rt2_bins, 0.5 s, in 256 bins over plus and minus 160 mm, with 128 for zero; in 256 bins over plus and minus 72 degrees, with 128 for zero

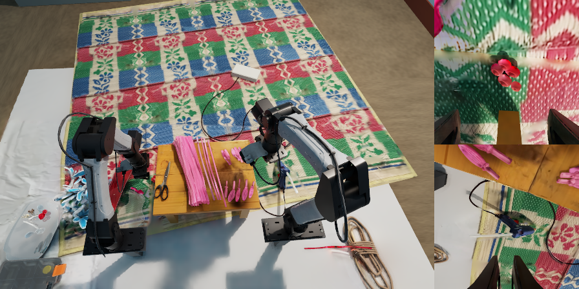R 214 -233 405, -1 0 -100, 94 35 -1, 13. L 336 271 105, -1 -12 -99, 100 7 -2, 67. Camera -174 -44 1186, 51 -2 -86, -7 -100 -1

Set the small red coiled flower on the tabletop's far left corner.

0 128 128 128 128 128 128 223 128 124 117 128 128 128 79
